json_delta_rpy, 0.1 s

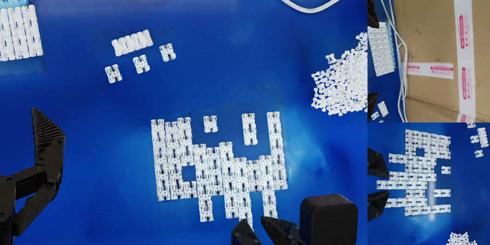R 100 -78 43, 44 0 -90, -4 -100 -2, 23. L 274 226 200, 81 -13 -58, -16 -99 -1, 95. Camera 158 180 847, 10 -22 -97, -14 -97 21

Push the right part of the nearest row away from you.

{"right": {"position": {"x": -6.3, "y": -1.7, "z": -5.6}}}
